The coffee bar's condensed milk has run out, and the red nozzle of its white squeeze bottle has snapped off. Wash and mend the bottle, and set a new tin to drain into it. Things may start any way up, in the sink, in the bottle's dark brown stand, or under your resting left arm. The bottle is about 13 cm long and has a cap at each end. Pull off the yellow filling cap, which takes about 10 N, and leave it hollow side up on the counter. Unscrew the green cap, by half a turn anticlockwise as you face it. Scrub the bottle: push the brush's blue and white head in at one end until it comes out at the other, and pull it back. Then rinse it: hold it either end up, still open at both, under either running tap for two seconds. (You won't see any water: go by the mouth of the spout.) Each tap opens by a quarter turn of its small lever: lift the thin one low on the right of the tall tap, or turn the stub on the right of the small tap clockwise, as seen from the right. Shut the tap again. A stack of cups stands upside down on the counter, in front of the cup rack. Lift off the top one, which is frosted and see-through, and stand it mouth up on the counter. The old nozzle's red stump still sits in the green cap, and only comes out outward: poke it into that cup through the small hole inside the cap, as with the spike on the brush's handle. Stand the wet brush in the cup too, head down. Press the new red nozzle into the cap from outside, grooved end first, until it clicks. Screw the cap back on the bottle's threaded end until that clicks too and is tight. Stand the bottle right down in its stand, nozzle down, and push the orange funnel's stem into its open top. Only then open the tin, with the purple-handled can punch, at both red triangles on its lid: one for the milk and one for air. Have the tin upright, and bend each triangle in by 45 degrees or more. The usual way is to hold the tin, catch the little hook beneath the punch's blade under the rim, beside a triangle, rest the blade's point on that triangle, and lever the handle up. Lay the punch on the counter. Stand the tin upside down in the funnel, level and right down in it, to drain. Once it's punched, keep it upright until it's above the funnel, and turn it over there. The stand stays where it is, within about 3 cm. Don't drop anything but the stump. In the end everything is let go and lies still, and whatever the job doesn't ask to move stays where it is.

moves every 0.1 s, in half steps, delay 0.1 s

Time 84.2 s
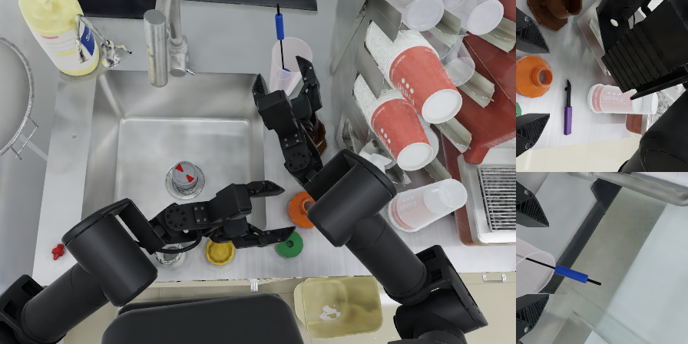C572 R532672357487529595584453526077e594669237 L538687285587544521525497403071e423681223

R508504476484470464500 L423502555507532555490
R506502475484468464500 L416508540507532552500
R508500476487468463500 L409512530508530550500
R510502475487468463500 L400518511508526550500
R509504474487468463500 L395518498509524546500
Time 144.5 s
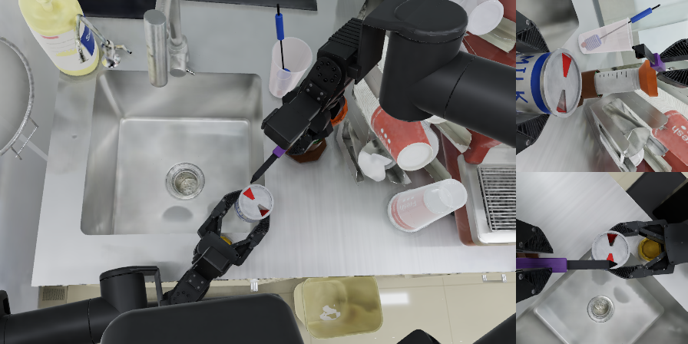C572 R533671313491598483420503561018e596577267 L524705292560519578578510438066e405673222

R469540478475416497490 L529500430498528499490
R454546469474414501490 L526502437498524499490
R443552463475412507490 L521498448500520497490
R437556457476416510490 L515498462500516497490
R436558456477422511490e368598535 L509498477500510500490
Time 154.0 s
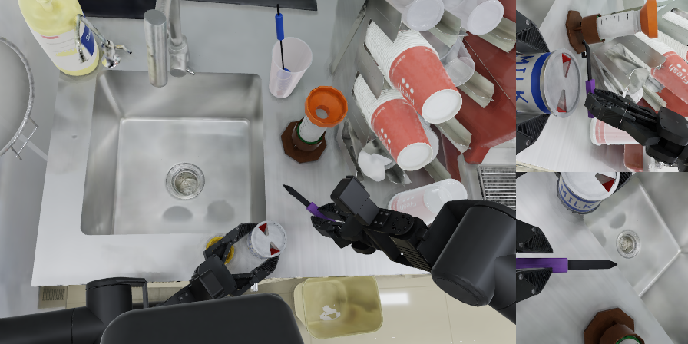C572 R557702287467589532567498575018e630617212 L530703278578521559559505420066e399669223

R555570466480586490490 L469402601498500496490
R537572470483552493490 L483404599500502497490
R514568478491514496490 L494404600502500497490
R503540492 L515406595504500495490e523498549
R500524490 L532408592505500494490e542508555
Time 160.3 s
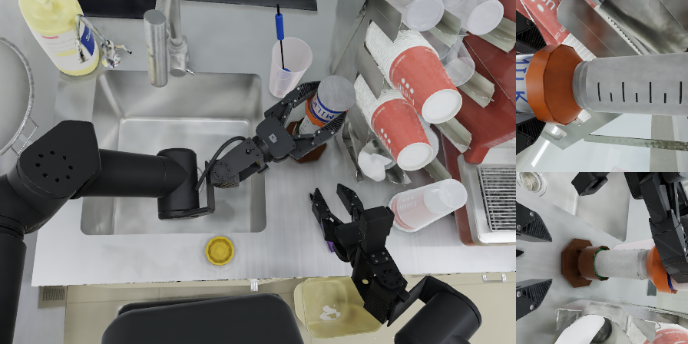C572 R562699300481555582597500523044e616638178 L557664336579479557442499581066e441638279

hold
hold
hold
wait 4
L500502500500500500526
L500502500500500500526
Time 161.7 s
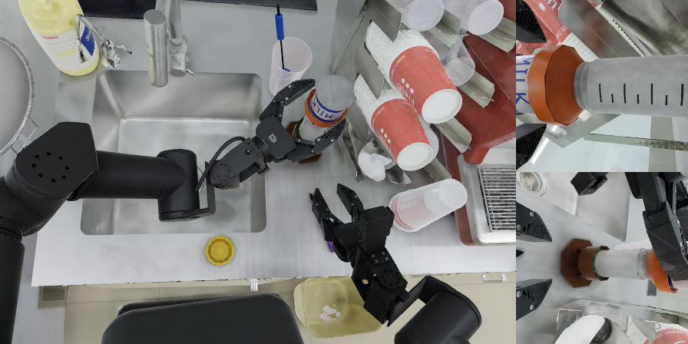C572 R562699300481555582597500523045e616638178 L557664336579479558441501581090e440639278

L499504502
L484506491
L471510479
L452514465
L438516452e431516482
L439518455e429522478
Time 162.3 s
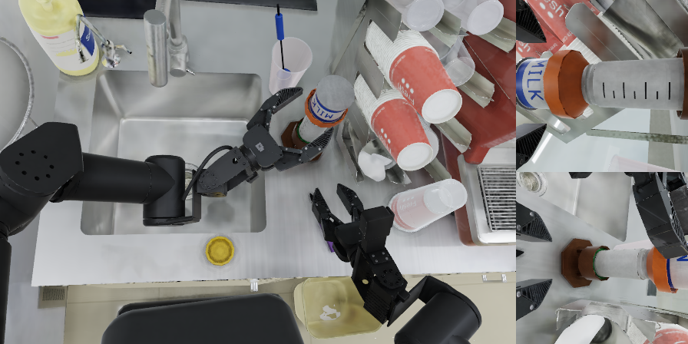C572 R562699300481555582597500523045e616638178 L550666331579479557441500581090e434638278

L446516466
L466508472
L475508480
L488504489
L495504496
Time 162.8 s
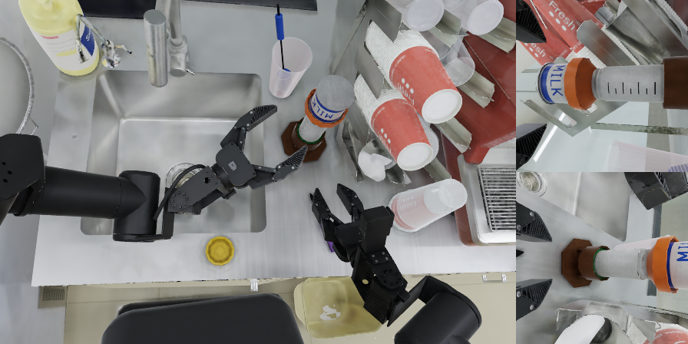C572 R562699300481555582597500523045e616638178 L539669324579480558441500581090e423640274

hold
hold
hold
hold
hold
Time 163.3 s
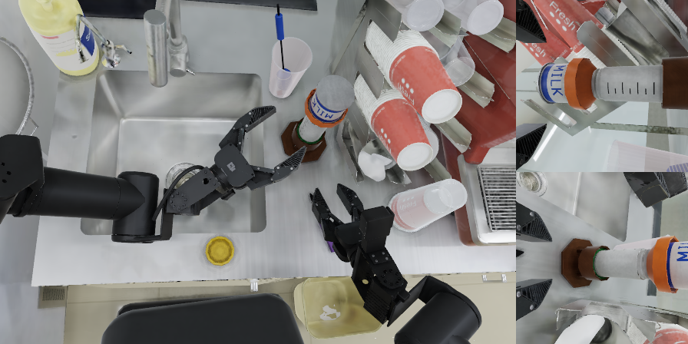C572 R562699300481555582597500523045e616638178 L539669323579480558441500581090e422640274

hold
hold
hold
hold
hold
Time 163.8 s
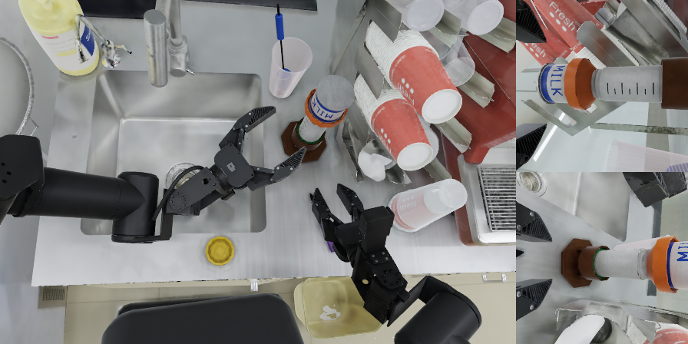C572 R562699300481555582597500523045e616638178 L539669323579480558441500581090e422641274

hold
hold
hold
hold
hold
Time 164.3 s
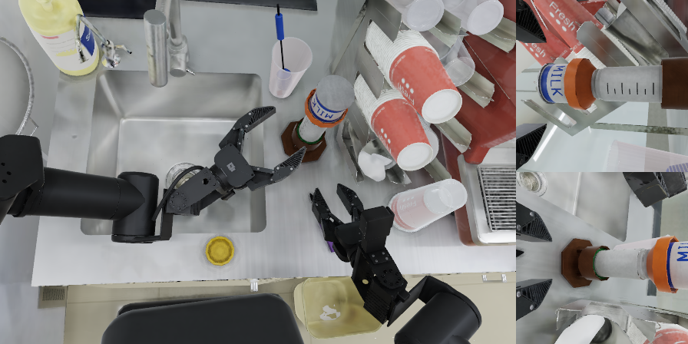C572 R562699300481555582597500523045e616638178 L539669323579480558441500581090e422641274

done
